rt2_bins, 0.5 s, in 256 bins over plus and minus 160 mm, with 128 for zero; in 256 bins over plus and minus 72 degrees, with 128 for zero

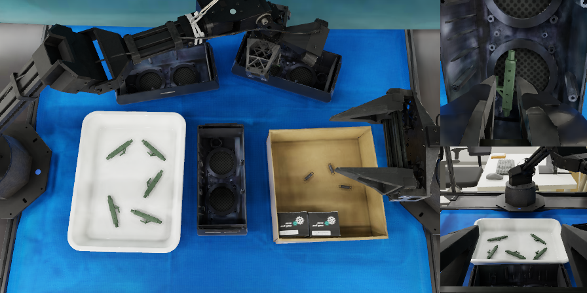R -6 -176 304, -2 100 1, 100 2 -1, 69. L 275 -105 46, 10 -23 -97, -94 31 -17, 15. Camera -169 -19 823, 29 3 -96, 4 -100 -2

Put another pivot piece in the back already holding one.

0 128 128 128 128 128 128 3 98 154 163 126 131 127 146
